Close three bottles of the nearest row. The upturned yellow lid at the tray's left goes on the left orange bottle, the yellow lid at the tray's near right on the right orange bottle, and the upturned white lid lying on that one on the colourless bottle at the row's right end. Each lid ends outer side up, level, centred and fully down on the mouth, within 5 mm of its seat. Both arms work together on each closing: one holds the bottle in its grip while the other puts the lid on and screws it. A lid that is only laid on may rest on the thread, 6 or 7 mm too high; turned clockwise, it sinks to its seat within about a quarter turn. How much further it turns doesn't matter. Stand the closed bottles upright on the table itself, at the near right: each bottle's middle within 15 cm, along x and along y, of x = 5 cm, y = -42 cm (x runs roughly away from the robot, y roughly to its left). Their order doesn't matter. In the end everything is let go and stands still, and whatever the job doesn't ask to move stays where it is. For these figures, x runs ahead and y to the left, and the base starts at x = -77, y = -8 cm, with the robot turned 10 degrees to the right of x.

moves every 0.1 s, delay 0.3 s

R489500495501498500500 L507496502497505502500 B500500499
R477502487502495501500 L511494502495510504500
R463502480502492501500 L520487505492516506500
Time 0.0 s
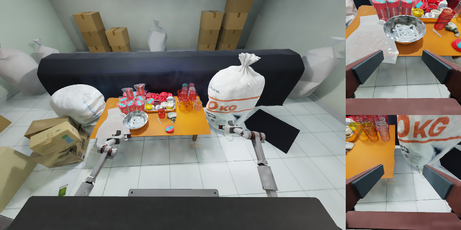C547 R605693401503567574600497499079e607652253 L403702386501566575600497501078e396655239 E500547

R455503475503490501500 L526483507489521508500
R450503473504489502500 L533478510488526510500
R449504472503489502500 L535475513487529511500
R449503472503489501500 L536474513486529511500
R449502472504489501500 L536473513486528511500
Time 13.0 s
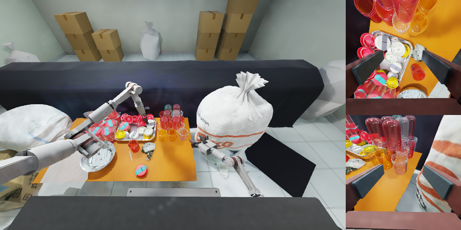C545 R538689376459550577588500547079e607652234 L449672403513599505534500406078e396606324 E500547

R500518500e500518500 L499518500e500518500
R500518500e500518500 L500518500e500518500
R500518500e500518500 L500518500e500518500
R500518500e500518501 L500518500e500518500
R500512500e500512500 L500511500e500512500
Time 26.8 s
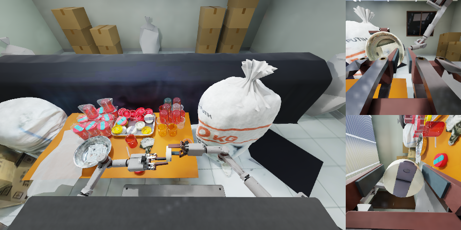C547 R484655327400499502499600500076e608653250 L485655312599486498498500400017e388656229 E500547

R505503505500500493500 L508535532498488511540
R511505509500500487500 L516542539497485514532
R518507515501500480500 L519542540497485515520
R523509520501500474500 L520543540497485515510
R526508522502499470500 L522538535497488512500
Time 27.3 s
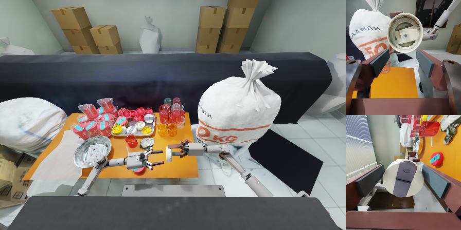C547 R485656328400506501506600499076e611652253 L481668324599501513513498401063e388656229 E500547

R529508526502500468500 L525533531498490510500
R529509526502500469500 L528526524499493507500
R528508525502499469500 L532519518499496503500
R527507525502499469500 L530514514499497502500e509501515
R526506525502499469500 L527512512e500502515
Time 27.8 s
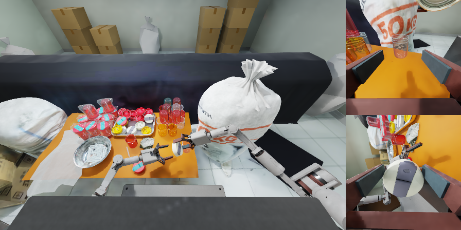C547 R499662338417556501556583497076e624638277 L493689343590526535536500407077e402657230 E500547

R526506525502499469500 L515508504
R525506525501499469500e452477540 L503503500
R517514518501499472500e447491524
R509522511500500477500 Le484502503
R502526504500499483500 Le481502504
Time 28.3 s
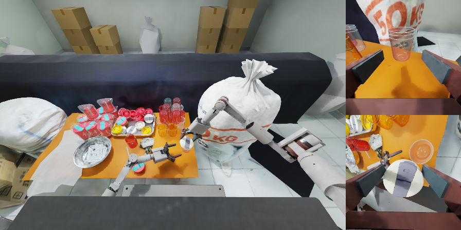C547 R515667350465594500594535498076e615620305 L505695349588529538540500408077e407657236 E500547

R500528501501499487500e466512496 L500502498
R499516500500500494500e478514492
R496504498
hold
hold
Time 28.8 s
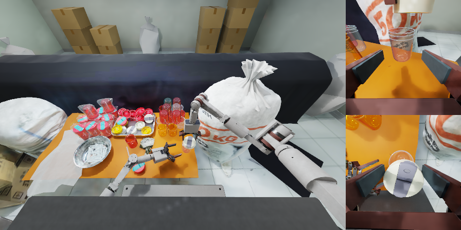C547 R519680354500600499600500498075e594618312 L505695349588529538540500408077e404657237 E500547

hold
hold
hold
hold
L509506506500499501500
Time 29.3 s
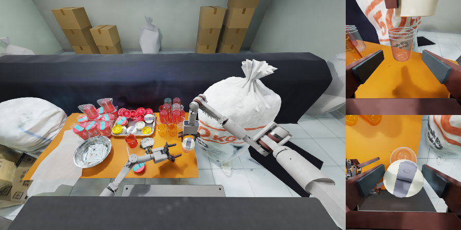C547 R519679354500600499600500498075e592619312 L506695349588529538539501408077e404657238 E500547

L517512512
L520511512
L520510511e500500522
L519506510e496500522
L518504509
L517503508
L517503508
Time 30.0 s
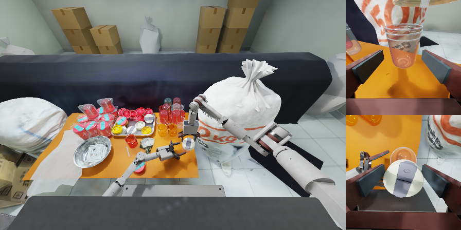C547 R519679354500600499600500498075e592619312 L515699354587529539540501409077e408657245 E500547

L510502504500500500470e497499512
L503500501500500500470e492501507
L500501499500501501477
L500501500500500500477
L500500500500500500477
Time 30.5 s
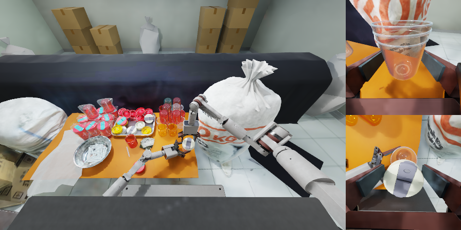C547 R519679354500600499600500498075e592619312 L522701357587529538540501408072e409656251 E500547

hold
hold
hold
hold
hold
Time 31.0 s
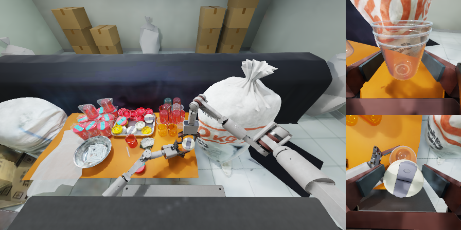C547 R519679354500600499600500498075e592619311 L522701358587530539540500408072e409656252 E500547

R499503507
R499506514
R500508516e485508495
R499509515e482511492
R497509508
R499510504
R500506502
Re495504497
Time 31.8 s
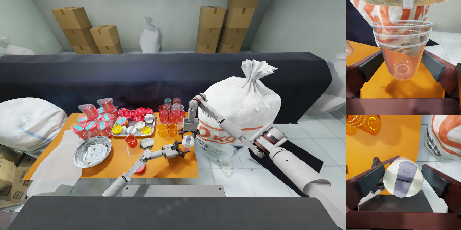C547 R520683362500600500600500498075e588621310 L522701357587530539540500408072e409656252 E500547

Re495504497
R498501499
hold
hold
hold
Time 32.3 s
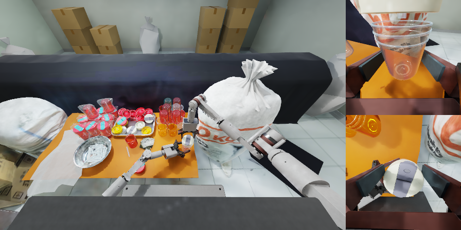C547 R519684363500600500600500498075e586622309 L522701357587530539540500408072e409656252 E500547

R499502498
R497502496
R498502497
Re496504497
Re496503497
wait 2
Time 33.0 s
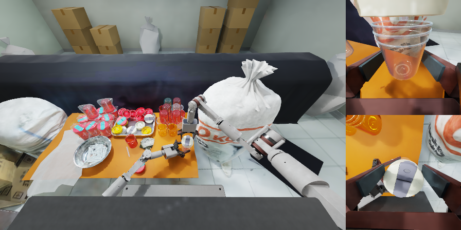C547 R519685362500600500600500498075e586622309 L522701357587530539540500408072e409656252 E500547

hold
R500503501
R500506501
R500508500
R500509500
R501509499e493509492
R500509499e492510491
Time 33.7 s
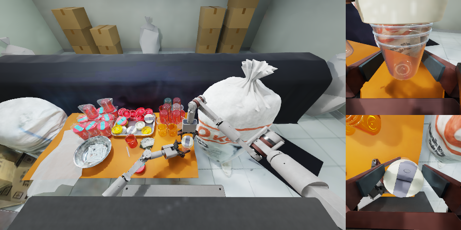C547 R519686362500600500600500498075e585624308 L522701357587530539540500408072e409656252 E500547

R498505498
hold
hold
hold
R500504500
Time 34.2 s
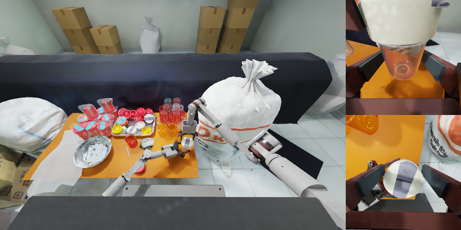C547 R519689362500600500600500497075e583626306 L522701357587530539540500408072e409656252 E500547

R500506500
R501504499500506499500
R502502499500511500500
R503502498500518501500e494511489
R505502497500525500500e492513487
R503501495500529500500
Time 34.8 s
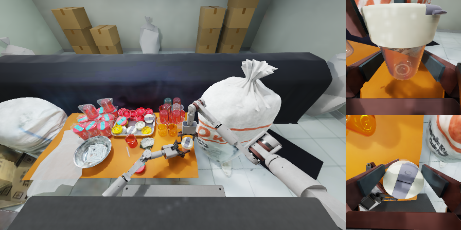C547 R519691362500600501599500489074e582628304 L522701357587530539540501408072e409656252 E500547

R503501495500531500500
R503502495500532501500
R503502495500532501500
R502502494500528501500
R501502495500525501500
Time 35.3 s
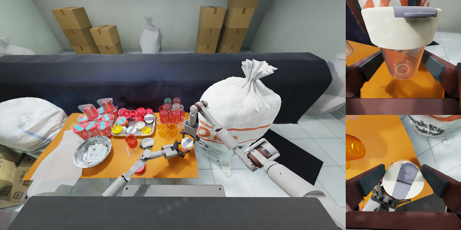C547 R523691361501600501578500437074e580632299 L522701357587530538540501408072e409656252 E500547

R500502496499519500500
R499501497499513500500
R499500498500507501500e494504494
Re496504495
R499501499
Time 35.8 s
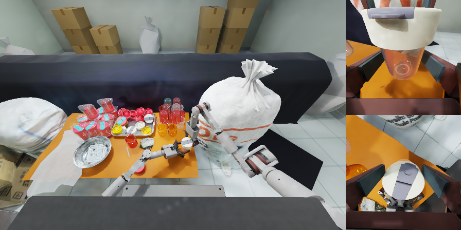C547 R524692359501600501545500411074e577636294 L521701357587530538540500408072e408656252 E500547

hold
hold
R499501499500500500514
hold
hold
hold
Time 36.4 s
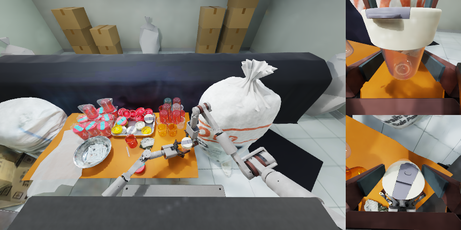C547 R524692359500600501543501410075e576637293 L521701357587530538540500408072e408656252 E500547

hold
hold
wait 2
R505497503 L500501500500500500514
R510493505 L500501500500500500508
R506478503 L500501500500500500507
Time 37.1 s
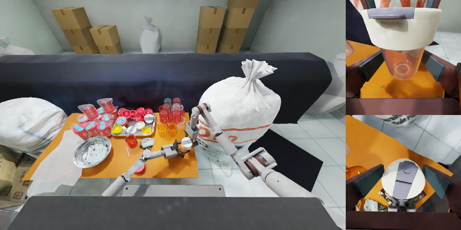C547 R523692359500600501543501410077e576636294 L521701357587530538540501408072e408656252 E500547

R502464501 Le489501506
R488464494505496507500 L489498495e479502499
R477469485509492513500 L478496488
R474475478510490516500 L471493488
R471479475511489518500 L469492488499500501500
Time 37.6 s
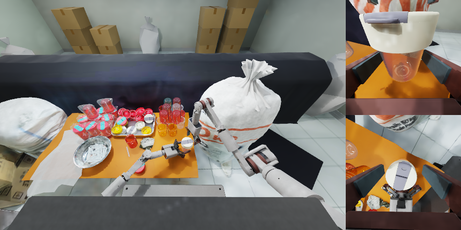C547 R522678358495600504546506411077e578637293 L520700357587530539540501408077e405656251 E500547

R471480474511489518500 L465481493498501506500
R471480474511489518500e505522460 L461470498497502511500
R471482473510489518500e504521457 L458464501497503513500
R470480473510490518500 L456458503496503513500
R472481474511489519500 L451466509497503514460
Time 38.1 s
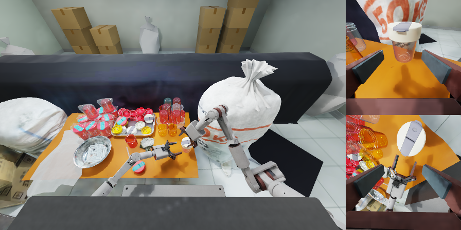C547 R508667347464592518556536426077e582645280 L504694352586537536539500408077e393657247 E500547

R473482474511488519500 L447475513497504515460
R479491483513486523500 L444485518497503514460
R485501492515484527500 L442496520497503514474
R490507496515484527500 L443497522497503514489e459476542
R491508497515484528500 L442498522496503514500e461473540
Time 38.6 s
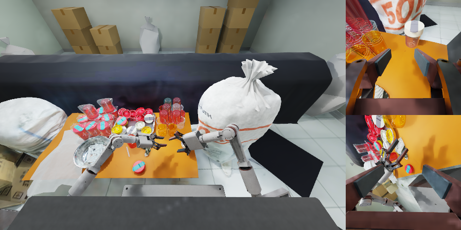C547 R491654334428565524550573453077e587654257 L477679356573562527532503405043e380653259 E500547

R492506497513485525500 L442499521496503514500
R493507500510487522500 L441499521496503513500
R494505501508490517500 L442498522497503513500
R495503502505494512500 L441499521497503514500
R497502502503497505500 L441499520496503514500
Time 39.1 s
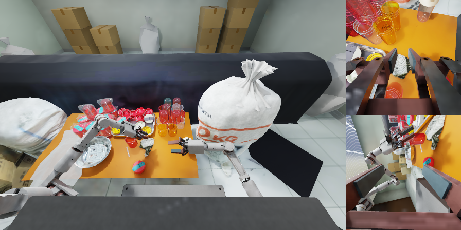C547 R485656332402516510515599492077e592656242 L445678367555581518526504403025e362640279 E500547

L441500520496502514500
L443502521496502513500
L444502520496503512500
L450508518497502509500
L457511516499501507500
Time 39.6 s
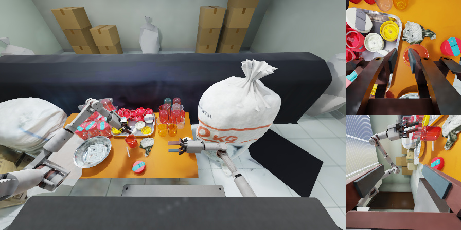C547 R483656332400501502501600500077e587656247 L410679379530595508519502402025e352625294 E500547

L460515514499500506500
L462519512498500505500
L467516511499500504500
L472513510500500503500
L484507506
